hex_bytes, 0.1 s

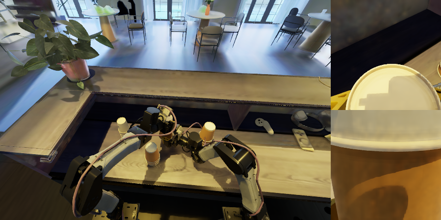R 15 703 468, -85 2 53, 53 1 85, 81. L 18 585 478, 54 45 71, 80 1 -61, 60. Camera 811, 0 73 69, 100 -1 0

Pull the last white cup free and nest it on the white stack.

8158038028008008002F07F78007FF8137F37F46A2
